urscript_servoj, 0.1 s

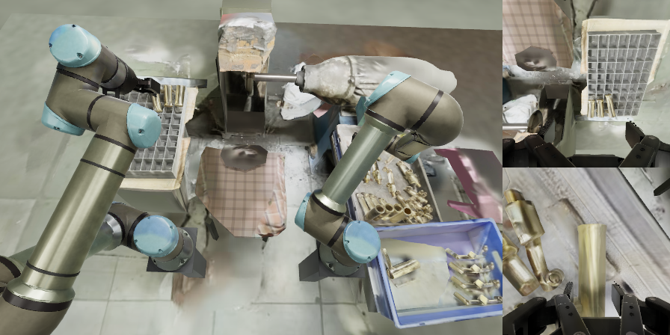R joints 55 -45 110 -155 -91 1, 539 -524 39, 0 0 -100, 58 82 0, 51. L joints 72 -127 113 -103 -81 -15, 373 362 601, 47 1 -88, 1 100 2, 88. Camera -187 33 1217, 46 -1 -89, 2 -100 2
servoj([0.9583, -0.7888, 1.9132, -2.7101, -1.5812, 0.0119]) # right
rq_move(107) # right
servoj([1.2501, -2.2086, 1.9724, -1.8030, -1.4220, -0.2560]) # left
rq_move(0) # left

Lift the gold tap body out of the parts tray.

servoj([0.9572, -0.7495, 1.9075, -2.7412, -1.5812, 0.0113]) # right
rq_move(108) # right
